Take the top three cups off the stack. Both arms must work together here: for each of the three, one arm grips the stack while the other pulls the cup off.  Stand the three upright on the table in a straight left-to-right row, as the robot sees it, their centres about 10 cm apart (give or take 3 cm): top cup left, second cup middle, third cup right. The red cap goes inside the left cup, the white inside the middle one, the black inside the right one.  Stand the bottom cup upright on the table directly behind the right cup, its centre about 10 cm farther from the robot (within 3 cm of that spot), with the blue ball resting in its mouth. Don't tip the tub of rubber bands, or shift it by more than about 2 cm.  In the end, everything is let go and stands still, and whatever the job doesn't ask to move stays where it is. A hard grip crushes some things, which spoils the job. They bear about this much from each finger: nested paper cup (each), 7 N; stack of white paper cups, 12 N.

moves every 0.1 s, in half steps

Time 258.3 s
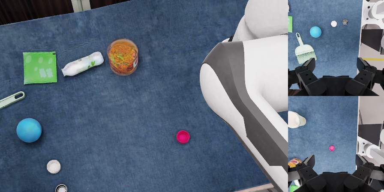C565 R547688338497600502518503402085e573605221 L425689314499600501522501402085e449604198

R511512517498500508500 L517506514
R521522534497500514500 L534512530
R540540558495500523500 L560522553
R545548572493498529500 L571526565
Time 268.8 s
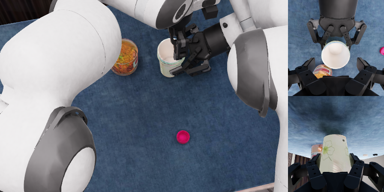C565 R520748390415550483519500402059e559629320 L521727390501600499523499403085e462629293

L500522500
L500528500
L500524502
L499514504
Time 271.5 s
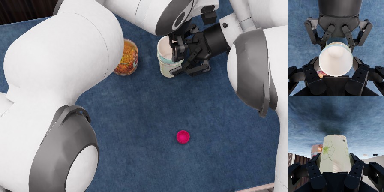C565 R520748390415550483519500402059e559629320 L521730391500600500523500403068e462630293

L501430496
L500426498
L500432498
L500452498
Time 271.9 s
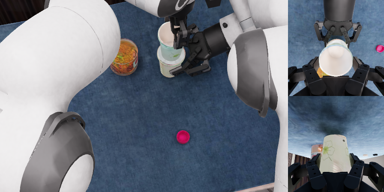C565 R520748390415550483519500402059e559629320 L521716391500600500524500403068e462626290

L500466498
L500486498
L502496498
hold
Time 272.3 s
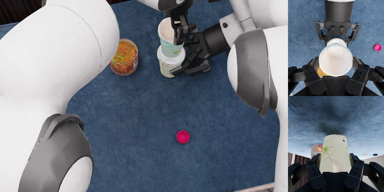C565 R520748390415550483519500402059e559629320 L521713391500600500524500403068e461624289

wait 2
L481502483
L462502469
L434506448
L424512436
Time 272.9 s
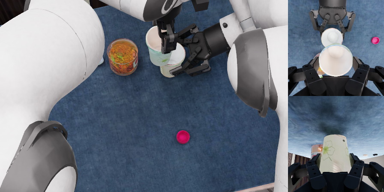C565 R520748390415550483519500402059e559629320 L512714384500600499523499403068e457617283

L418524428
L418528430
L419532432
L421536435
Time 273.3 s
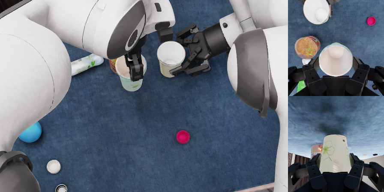C565 R520748390415550483519500402059e559629320 L494720369500600499523499403068e451608271

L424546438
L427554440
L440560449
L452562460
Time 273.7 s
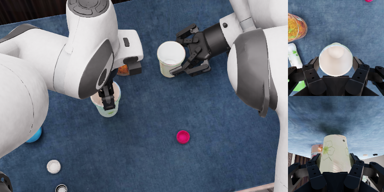C565 R520748390415550483519500402059e559629320 L480731358500600499523499403068e448604265

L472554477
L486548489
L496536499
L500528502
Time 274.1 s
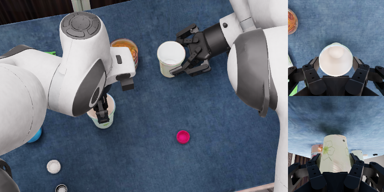C565 R520748390415550483519500402059e559629320 L477741355501600499523499403068e447606268

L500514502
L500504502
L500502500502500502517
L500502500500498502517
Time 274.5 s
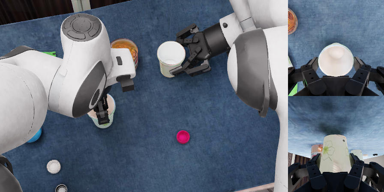C565 R520748390415550483519500402059e559629320 L477742355500600500523500403076e447606268

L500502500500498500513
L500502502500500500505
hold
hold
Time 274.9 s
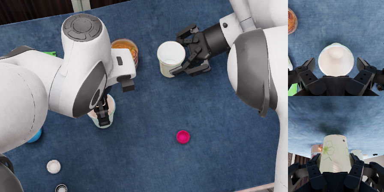C565 R520748390415550483519500402059e559629320 L477742355500600499524500403085e447606269

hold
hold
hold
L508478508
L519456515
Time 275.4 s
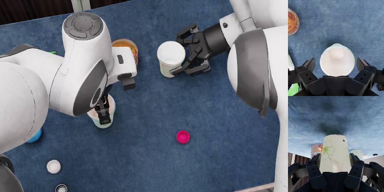C565 R520748390415550483519500402059e559629320 L478740357500600500524500403085e448606269

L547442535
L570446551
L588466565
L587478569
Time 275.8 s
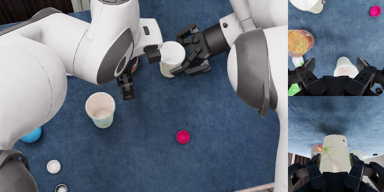C565 R520748390415550483519500402059e559629320 L493730368500600500524500403085e451609273

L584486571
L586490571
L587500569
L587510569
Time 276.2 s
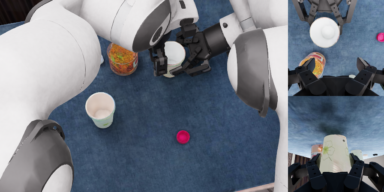C565 R520748390415550483519500402059e559629320 L512729382500600500524500403085e457620285

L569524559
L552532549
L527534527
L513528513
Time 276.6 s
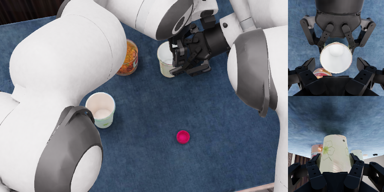C565 R520748390415550483519500402059e559629320 L521736391500600500524500403085e464631294

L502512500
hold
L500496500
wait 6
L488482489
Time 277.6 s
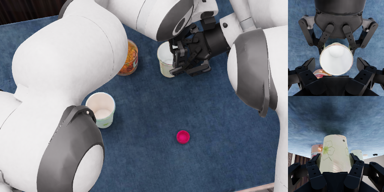C565 R520748390415550483519500402059e559629320 L521737391499600500524500403085e463631294

L478462481
L446456457
L426466440
L412486427
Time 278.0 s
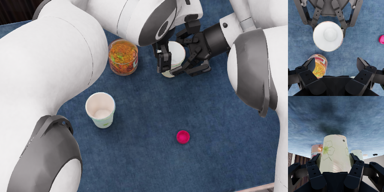C565 R520748390415550483519500402059e559629320 L509729381499600499524500403085e458619285

L416492427
L418500426
L416506427
L418516430
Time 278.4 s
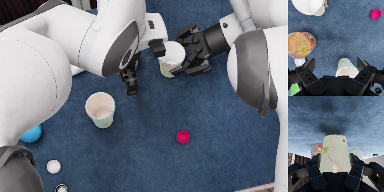C565 R520748390415550483519500402059e559629320 L490729366499600499524499403085e451608272

L421522433
L438532447
L452540460
L476540480
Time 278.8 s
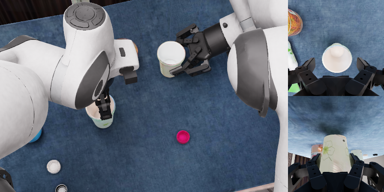C565 R520748390415550483519500402059e559629320 L478736356499600499524499403085e448605265

L490536491
L502518502
L501506504
L501498504
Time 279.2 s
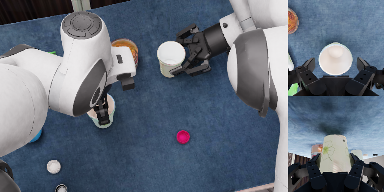C565 R520748390415550483519500402059e559629320 L477739355500600500524500403085e448605267

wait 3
L500506500
L500512500
L500518500
L500518502
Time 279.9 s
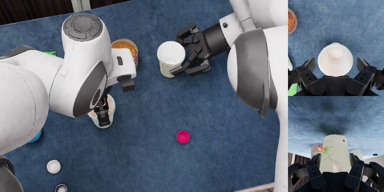C565 R520748390415550483519500402059e559629320 L477742355500600499524499403085e448606268

L500510502
hold
L502498502500500500483
L500498502500500500483
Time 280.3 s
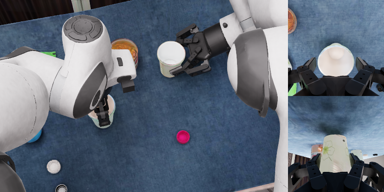C565 R520748390415550483519500402059e559629320 L477743355500600499524500403076e448606269

L500498500500500500488
hold
hold
hold
L500482500
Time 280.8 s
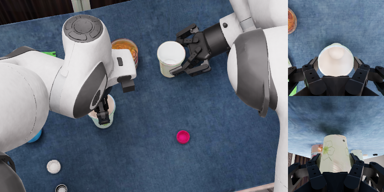C565 R520748390415550483519500402059e559629320 L477742355500600500524500403068e448606268

L500468500
L509444506
L520436513
L538434529
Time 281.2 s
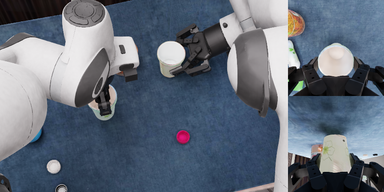C565 R520748390415550483519500402059e559629320 L479731357499600500524500403068e448604264

L551438538
L561450547
L563460549
L563470555
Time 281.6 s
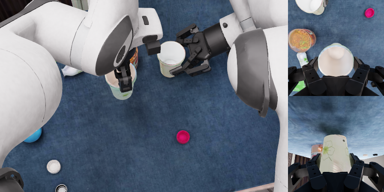C565 R520748390415550483519500402059e559629320 L492720367500600500524500403068e451606268

L567472556
L569476557
L569480557
L569486559
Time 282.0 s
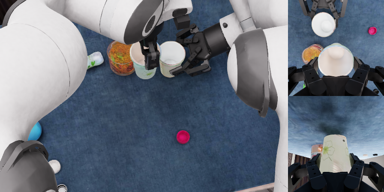C565 R520748390415550483519500402059e559629320 L506715378500600500524500403068e455613277

L570488561
L564492554
L555496547
L537500535
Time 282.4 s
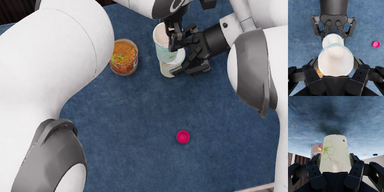C565 R520748390415550483519500402059e559629320 L519714388500600500524500403068e460622287

L527500527
L511500513
L503500505
hold
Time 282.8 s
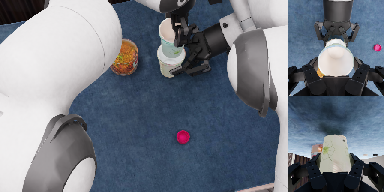C565 R520748390415550483519500402059e559629320 L522714390500600499524499403068e462625290

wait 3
L500522502
L500542502
L500564502
L500562502
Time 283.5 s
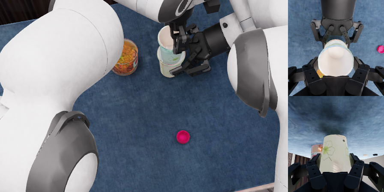C565 R520748390415550483519500402059e559629320 L521723390500600499524499403068e463627291

L500538502
L502528502
L502528500
L502536500
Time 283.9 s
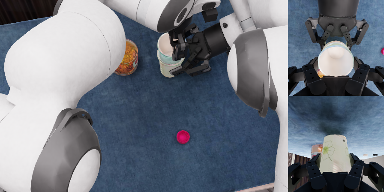C565 R520748390415550483519500402059e559629320 L521731390500600499524499403068e463629293

L500522502
L499512504
L500510502
L502514500
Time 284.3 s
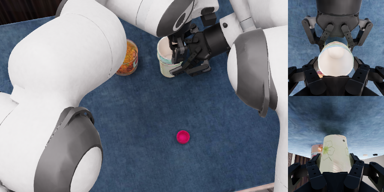C565 R520748390415550483519500402059e559629320 L521734390500600499524499403068e464631294

L502512500
L500508502
L500510502
L500512502
